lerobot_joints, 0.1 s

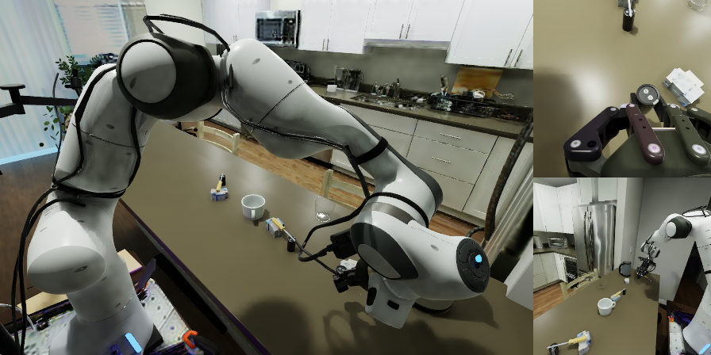R joints -18 29 -37 -110 51 101 30, 434 -326 101, 24 58 -78, 94 -34 4, 29. Camera -17 -497 628, 62 61 -49, 71 -71 2
{"j1.pos": -17.9, "j2.pos": 29.0, "j3.pos": -36.9, "j4.pos": -110.2, "j5.pos": 50.7, "j6.pos": 100.9, "j7.pos": 29.6, "grip.pos": 33}

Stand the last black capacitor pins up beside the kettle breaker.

{"j1.pos": -26.0, "j2.pos": 44.3, "j3.pos": -31.6, "j4.pos": -95.5, "j5.pos": 53.2, "j6.pos": 91.4, "j7.pos": 25.3, "grip.pos": 0}
